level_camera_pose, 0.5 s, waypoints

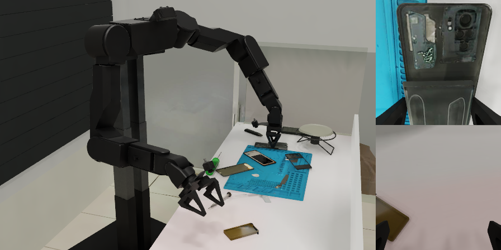R 73 674 1121, 63 53 -57, -59 -15 -80, 99. L 404 773 1869, 0 100 -1, 24 1 97, 63. Base. Camera 797, 0 34 94, 100 0 0
R518668530563553443441485420099 L601693717500600499524501597063 B500500500

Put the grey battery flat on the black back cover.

L601694718500600499524501597050
